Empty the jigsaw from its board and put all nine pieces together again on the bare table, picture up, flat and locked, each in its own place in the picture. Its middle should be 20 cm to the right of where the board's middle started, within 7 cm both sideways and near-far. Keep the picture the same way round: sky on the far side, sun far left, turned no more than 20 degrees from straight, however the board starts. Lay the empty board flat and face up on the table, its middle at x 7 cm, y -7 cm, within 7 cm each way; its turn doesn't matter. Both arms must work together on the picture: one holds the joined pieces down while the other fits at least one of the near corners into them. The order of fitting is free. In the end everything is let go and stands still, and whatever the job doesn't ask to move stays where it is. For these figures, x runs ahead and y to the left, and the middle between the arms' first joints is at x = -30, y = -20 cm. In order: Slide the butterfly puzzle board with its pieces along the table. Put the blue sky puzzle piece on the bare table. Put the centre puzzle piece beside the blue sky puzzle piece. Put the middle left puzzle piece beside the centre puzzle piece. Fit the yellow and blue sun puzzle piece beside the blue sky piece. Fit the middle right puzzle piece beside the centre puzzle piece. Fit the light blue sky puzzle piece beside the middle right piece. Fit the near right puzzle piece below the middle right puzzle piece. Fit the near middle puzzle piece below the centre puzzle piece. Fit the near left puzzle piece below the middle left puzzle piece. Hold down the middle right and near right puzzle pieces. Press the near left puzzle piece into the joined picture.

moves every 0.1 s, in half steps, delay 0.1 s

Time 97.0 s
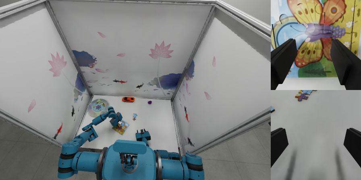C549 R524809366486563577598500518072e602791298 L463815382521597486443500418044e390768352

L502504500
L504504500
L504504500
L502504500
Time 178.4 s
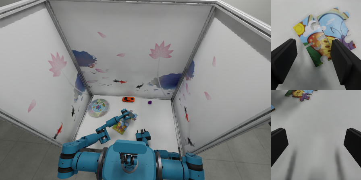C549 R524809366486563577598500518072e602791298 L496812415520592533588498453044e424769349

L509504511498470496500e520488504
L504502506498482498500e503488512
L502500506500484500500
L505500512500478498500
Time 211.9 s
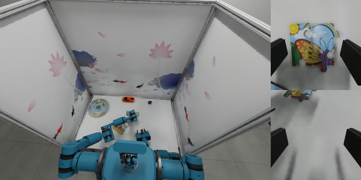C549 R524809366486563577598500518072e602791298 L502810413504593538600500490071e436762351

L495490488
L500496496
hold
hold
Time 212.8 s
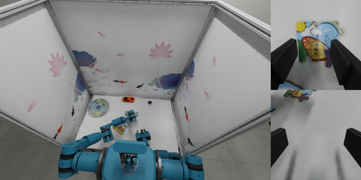C549 R524809366486563577598500518072e602791298 L498809414504593537600500491027e433763351

L481504517498500500478
L479506518498500500493
L479506518
L481508515
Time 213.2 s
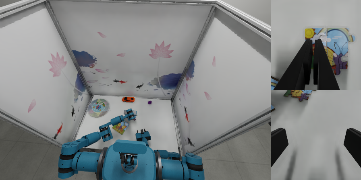C549 R524809366486563577598500518072e602791298 L493810418504593536600500491002e430763353

L483508515
L485506513
L487504511
L489508509498500500500
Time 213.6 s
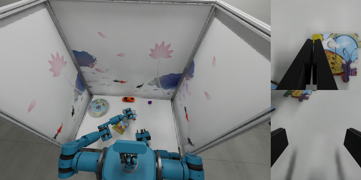C549 R524809366486563577598500518072e602791298 L491812421504593536600500491002e428763354

L492512505
L494510504
L494510504
L494510504
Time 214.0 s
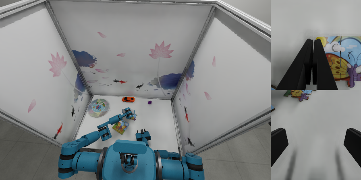C549 R524809366486563577598500518072e602791298 L489814422504593536600499491002e427763354

L494510502
L496508502
L496508502
L496506502498500500500
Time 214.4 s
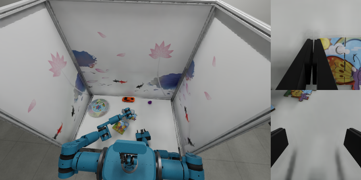C549 R524809366486563577598500518072e602791298 L489815423504593536600499491002e426763354

L496506502
L498504502
L498504500
L498504500
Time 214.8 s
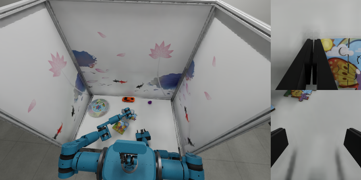C549 R524809366486563577598500518072e602791298 L488817423504594535600499491002e426763354

L498504502
L498504502
L498504502
L498504500
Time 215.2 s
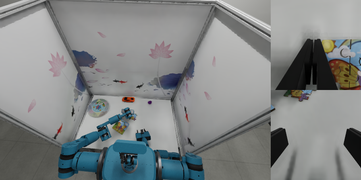C549 R524809366486563577598500518072e602791298 L488817423504594535600499491002e426763354

L498504500
L500504500
L500506500
L500506500
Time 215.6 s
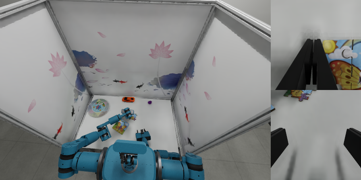C549 R524809366486563577598500518072e602791298 L487818423504594535600499491002e425764354

L500504500
hold
hold
hold
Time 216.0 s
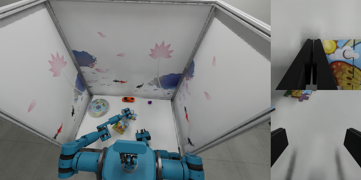C549 R524809366486563577598500518072e602791298 L487819423504594535600499491002e425764353

hold
L502502500
L504504500
L504502498
L504502498
L502504500
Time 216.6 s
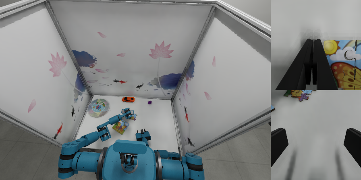C549 R524809366486563577598500518072e602791298 L487820423504594535600500491002e426764353

L502502500
L504504500
L504502500
L504498500
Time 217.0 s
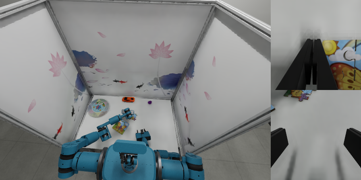C549 R524809366486563577598500518072e602791298 L488820423504594535600499491002e426764353

L506498502
L504500502
L504500500
L506500500
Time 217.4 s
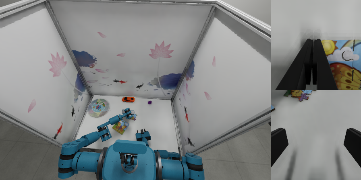C549 R524809366486563577598500518072e602791298 L489820423503594534600500491002e427764353

L504500500
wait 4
L496500500
L490498499
L496488498
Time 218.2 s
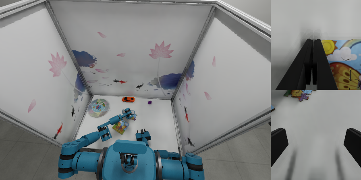C549 R524809366486563577598500518072e602791298 L489820423504594535600499491002e427763353

L502478500
L504484502
L495492492500514500540
L487492481500526500540
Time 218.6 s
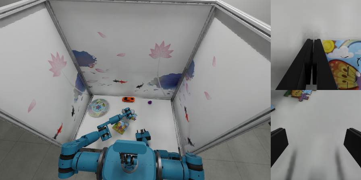C549 R524809366486563577598500518072e602791298 L489816423506594535599499486014e425763354

L489498487500516500529
L491498487500518500514
L488494479500530500500
L491498489500518500500
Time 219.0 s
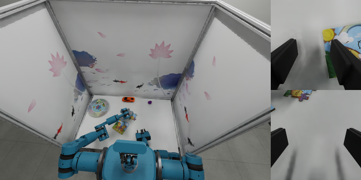C549 R524809366486563577598500518072e602791298 L486815419512594533595499468043e419766354

L493498488500516500500e489516487
L490496479500528500500e479522484
L488496475500532498500
L486498475500532500500
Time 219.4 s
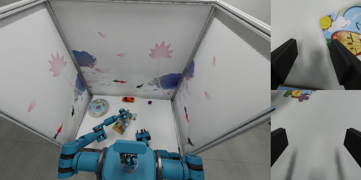C549 R524809366486563577598500518072e602791298 L485814415518594530587499451043e413769352

L491500487500516500500
L493498486500516500500e491514487
L490496479500528500500e483518483
L495500486500516498500
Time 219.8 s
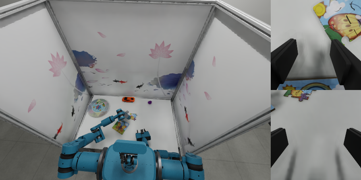C549 R524809366486563577598500518072e602791298 L483814411523594527577500436043e408770351

L493498486500518498500
L488496479500530500500
L484498477500530500500e475508492
L486498477500530500500e479510490
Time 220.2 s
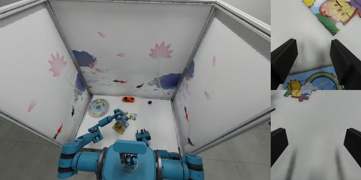C549 R524809366486563577598500518072e602791298 L481813407528593522563500422043e403771350

L495500486500518500500
L491500487500518500500
L488498477500528498500
L491500487500516500500
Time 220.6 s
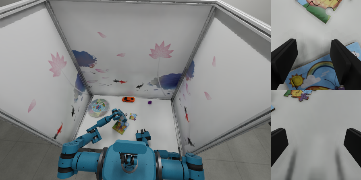C549 R524809366486563577598500518072e602791298 L479813402532593516547499412043e398772349

L491500489502516500500e491506493
L488498479502528498500e483506493
L493500485500516500500
L493500486500518500500
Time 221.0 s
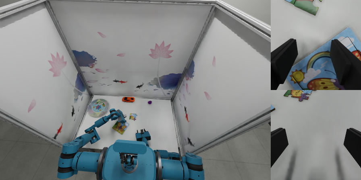C549 R524809366486563577598500518072e602791298 L477813399534593513536500407043e395772349

L490500477500530500500
L491500487500516500500
L491500489500516500500
L488500479500528500500
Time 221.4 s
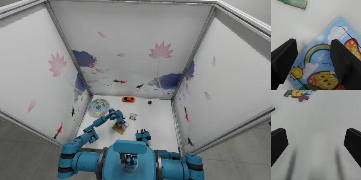C549 R524809366486563577598500518072e602791298 L475813395536593507519500402043e392771350

L493500486500518500500e496502496
L493500486500518500500e498504496
L490500477500528498500
L493500486500516500500
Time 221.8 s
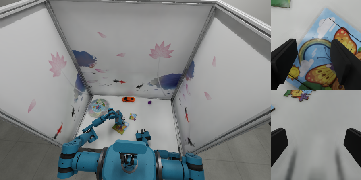C549 R524809366486563577598500518072e602791298 L473813391537593500499500400043e389770350

L491502489500516500500
L488502479500528498500
L491502489500516500500
L493502490500514500500
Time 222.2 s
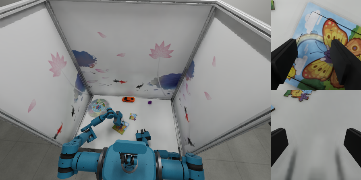C549 R524809366486563577598500518072e602791298 L472813388537593494484500401043e386769351

L491502483500522500500
L491502483500520500500
L491500485500518500500e502504498
L491502487500518500500e504504496
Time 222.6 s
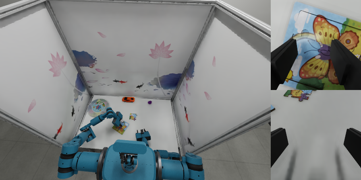C549 R524809366486563577598500518072e602791298 L469813384536593489469500405043e385768351

L497502488500516500500
L495500490500514500500
L497500490500512500500
L499504490500512500500
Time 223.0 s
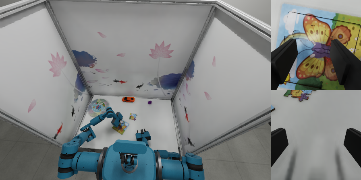C549 R524809366486563577598500518072e602791298 L469814382535593485459500409043e385768352

L499504490500512500500
L497502492500510500500
L498502494500508500500e508508493
L500502494500508500500e510510493
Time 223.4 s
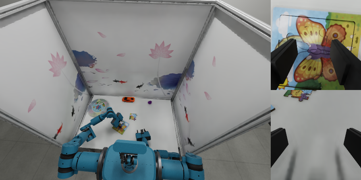C549 R524809366486563577598500518072e602791298 L468814380533593482452500412043e386768352

L504502494500506498500
L502504498
L502504500
L502504500
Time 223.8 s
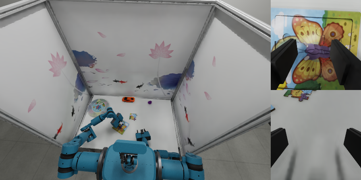C549 R524809366486563577598500518072e602791298 L468815380533593482451501413043e386768351

L502504500
L502504500
L502504500
L502504500
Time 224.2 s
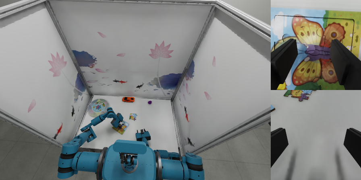C549 R524809366486563577598500518072e602791298 L469816380533593482451501413043e387769351

L502504500
L502504500e510510493
L502504500e510510493
L504504498
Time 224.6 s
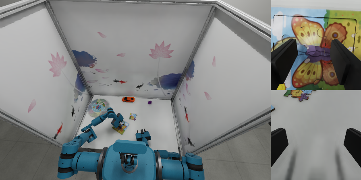C549 R524809366486563577598500518072e602791298 L469817380533593482451501413043e388770350

L502504500
hold
hold
hold
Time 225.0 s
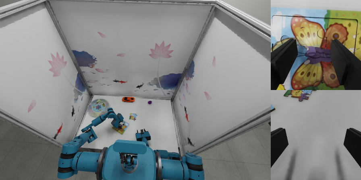C549 R524809366486563577598500518072e602791298 L469817380533593482451500413043e388770350

hold
L500502500500500500474
L502502502500500500474
L500502504500500500486
L500502504
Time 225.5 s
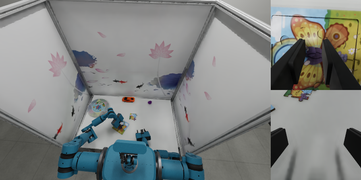C549 R524809366486563577598500518072e602791298 L470818380533593482451500413019e388770350

L500502502
L502504500
L502504500
L502504500
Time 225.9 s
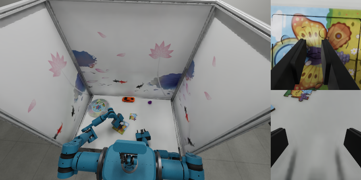C549 R524809366486563577598500518072e602791298 L470818380533593482451501413019e388770350

L500504498
L500504498
hold
hold
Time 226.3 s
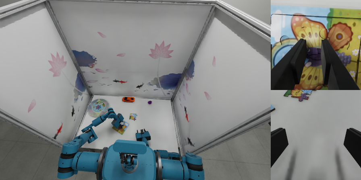C549 R524809366486563577598500518072e602791298 L470819380533593482451501413018e389771350

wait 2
L502502500
L502504500
L502504500
hold
L502502500
L502504500
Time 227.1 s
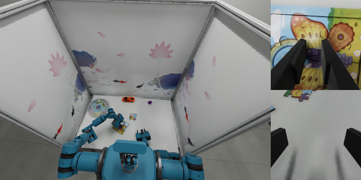C549 R524809366486563577598500518072e602791298 L470819380533593482451501413018e389771349

L502504500
L500504500
L500502500
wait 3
L500500500500500500489
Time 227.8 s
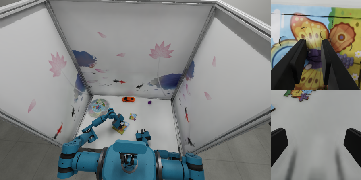C549 R524809366486563577598500518072e602791298 L471820380533593482451501413018e389771349

L500500500500500500489
hold
hold
hold
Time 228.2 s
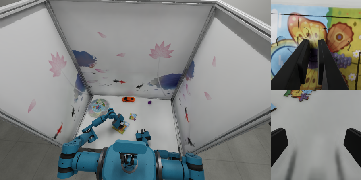C549 R524809366486563577598500518072e602791298 L471820380533593482451501413010e389771349

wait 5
L500500502500500500510
L500502502500500500511
L500502500500500500505
hold
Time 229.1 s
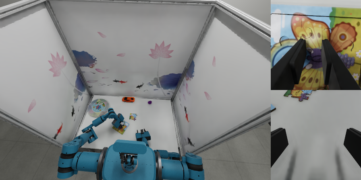C549 R524809366486563577598500518072e602791298 L471820381534592482451501413020e389771349

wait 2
L498494498
L496486498
L494486500500500500523
L490488501500500500523
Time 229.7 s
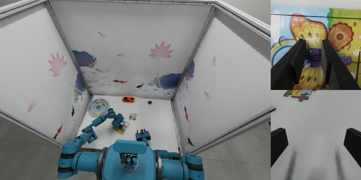C549 R524809366486563577598500518072e602791298 L470818380533593482450501413031e389771350

L494492500500500500512
hold
hold
hold
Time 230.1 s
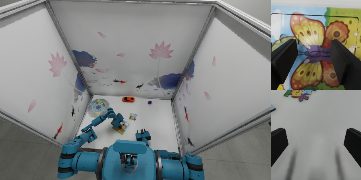C549 R524809366486563577598500518072e602791298 L469817380533593482450501413043e388770350

L502502500500496500474
L502502498500494500474
L502504498500494500486
L502504498500494500500
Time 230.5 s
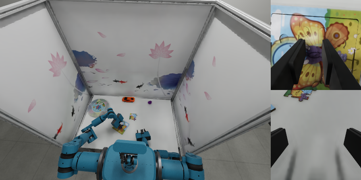C549 R524809366486563577598500518072e602791298 L469818380534593483453500412020e388771349

hold
L502502498
L504502500
L504504500
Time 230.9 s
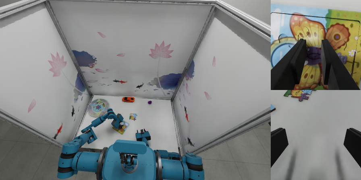C549 R524809366486563577598500518072e602791298 L470818379534593483455501411019e388772349

L504504498
hold
hold
hold
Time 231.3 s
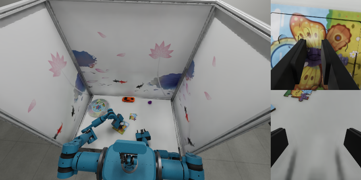C549 R524809366486563577598500518072e602791298 L470819379534593483455501411018e388772348

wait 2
L502502502
L502504502
L502504500
L502504500
hold
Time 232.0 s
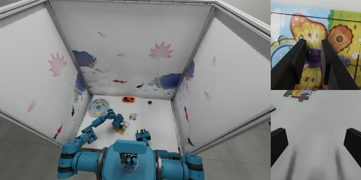C549 R524809366486563577598500518072e602791298 L471819380534593483455501411018e388772348

hold
L502502500
L500504500
L500504500
hold
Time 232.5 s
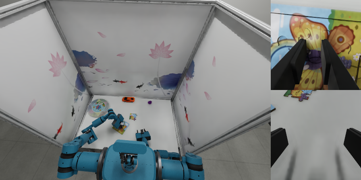C549 R524809366486563577598500518072e602791298 L471820380534593483455501411018e389772348

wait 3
L500500500500500500489
L500500500500500500489
hold
hold
